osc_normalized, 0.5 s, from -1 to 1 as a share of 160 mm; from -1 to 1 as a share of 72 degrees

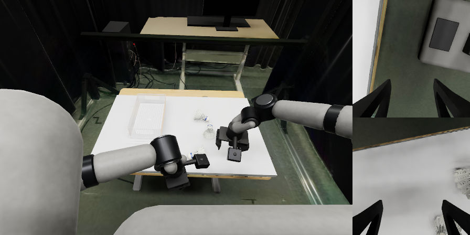R 464 -153 106, 0 0 -100, 22 98 0, 71. L 331 48 107, 4 -16 -99, -97 -24 0, 51. Base. Camera 65 59 693, 70 0 -71, 0 -100 0

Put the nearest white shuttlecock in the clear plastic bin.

[0.000, 0.000, 0.000, 0.000, 0.000, 0.000, -0.59, 0.000, 0.000, 0.000, 0.000, 0.000, 0.000, -0.15, 0.152, -0.054, 0.000]
